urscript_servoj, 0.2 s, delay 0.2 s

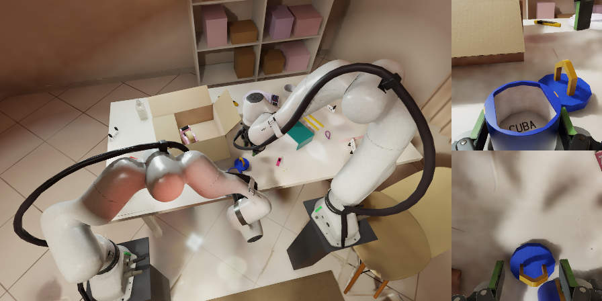R joints 22 7 15 -143 -4 148 111, 368 -200 92, -2 -2 -100, -93 -36 3, 59. L joints -62 60 -29 -102 107 82 -151, 281 -95 22, 98 0 -18, 0 -100 -1, 70. Camera -306 84 1084, 57 -13 -81, -23 -97 0
servoj([0.3794, 0.1177, 0.2628, -2.4993, -0.0701, 2.5871, 1.9345]) # right
rq_move(81) # right
servoj([-1.0762, 1.0405, -0.4979, -1.7768, 1.8698, 1.4328, -2.6305]) # left
rq_move(45) # left

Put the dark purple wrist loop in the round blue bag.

servoj([0.3023, -0.0487, 0.2238, -2.5744, -0.0012, 2.4342, 1.6181]) # right
rq_move(79) # right
rq_move(165) # left
